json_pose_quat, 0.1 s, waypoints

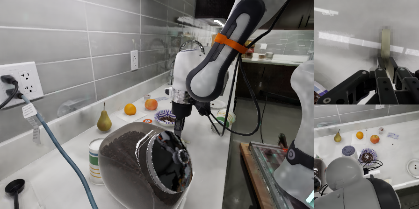R 410 -67 16, 2 0 -100, -1 100 0, 12. Camera 358 486 400, 23 -89 -40, -96 -27 3
{"arm": {"position": [0.410, -0.067, 0.016], "rotation": [0.012, -0.003, 1.000, 0.000], "gripper": 0.012}}

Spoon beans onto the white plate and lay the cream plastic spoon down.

{"arm": {"position": [0.410, -0.066, 0.016], "rotation": [0.014, -0.003, 1.000, 0.000], "gripper": 0.037}}
